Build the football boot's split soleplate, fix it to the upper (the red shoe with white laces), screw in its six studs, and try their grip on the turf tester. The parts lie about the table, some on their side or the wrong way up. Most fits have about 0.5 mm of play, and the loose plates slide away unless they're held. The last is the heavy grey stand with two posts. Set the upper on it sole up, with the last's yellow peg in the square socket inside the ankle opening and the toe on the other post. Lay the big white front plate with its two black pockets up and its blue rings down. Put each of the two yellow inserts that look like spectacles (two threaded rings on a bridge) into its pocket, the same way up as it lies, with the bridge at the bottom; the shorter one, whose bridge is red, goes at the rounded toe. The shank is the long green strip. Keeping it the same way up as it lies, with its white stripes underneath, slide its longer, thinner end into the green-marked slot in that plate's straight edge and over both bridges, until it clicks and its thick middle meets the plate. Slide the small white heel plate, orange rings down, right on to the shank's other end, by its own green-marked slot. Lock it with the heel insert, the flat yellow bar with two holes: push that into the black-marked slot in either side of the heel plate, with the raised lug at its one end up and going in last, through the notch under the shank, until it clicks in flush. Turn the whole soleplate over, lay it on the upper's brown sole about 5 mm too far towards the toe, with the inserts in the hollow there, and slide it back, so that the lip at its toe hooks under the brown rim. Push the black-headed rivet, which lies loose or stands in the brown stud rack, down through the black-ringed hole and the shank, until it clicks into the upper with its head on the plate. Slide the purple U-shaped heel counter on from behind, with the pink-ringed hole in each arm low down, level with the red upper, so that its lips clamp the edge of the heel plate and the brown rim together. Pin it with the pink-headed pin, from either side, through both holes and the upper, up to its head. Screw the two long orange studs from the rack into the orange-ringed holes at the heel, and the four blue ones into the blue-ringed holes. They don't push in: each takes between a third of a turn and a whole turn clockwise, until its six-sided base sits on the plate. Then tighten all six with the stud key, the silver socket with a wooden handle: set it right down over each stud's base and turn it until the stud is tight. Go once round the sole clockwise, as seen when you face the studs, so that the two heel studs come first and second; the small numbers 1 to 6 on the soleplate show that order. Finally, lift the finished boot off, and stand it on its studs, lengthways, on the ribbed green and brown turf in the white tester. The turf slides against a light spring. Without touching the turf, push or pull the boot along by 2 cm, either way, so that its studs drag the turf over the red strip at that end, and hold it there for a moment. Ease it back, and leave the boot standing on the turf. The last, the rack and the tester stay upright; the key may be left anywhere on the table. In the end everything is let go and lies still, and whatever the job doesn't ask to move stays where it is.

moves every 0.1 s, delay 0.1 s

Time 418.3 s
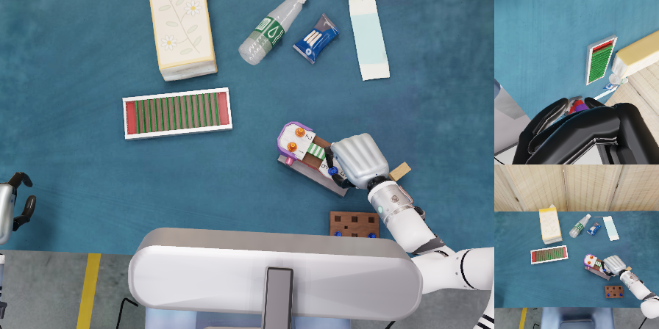C579 R543753293446581479465500594014e590652246 L395736283563567540495453588017e377666214

R498499500501480499500
R498499501501479499500
R498499501501479499500
R497499500502479499500
R497499499502485499500
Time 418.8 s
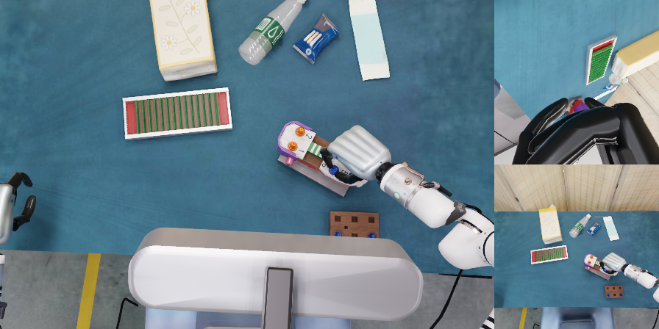C579 R544753294453581464440501580014e592651245 L395736283563567540495453588017e377666214

R497499500501490499500
R498499500500494500500
R499500501501495500500
hold
hold
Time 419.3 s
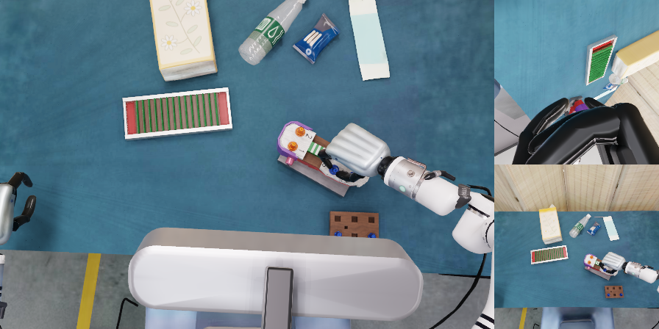C579 R544753294460582458428500570014e590652247 L395736283563567540495453588017e377666214

R498499501
R498499501
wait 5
R499500501
R500500502
R500500503
R501500504
R501500504
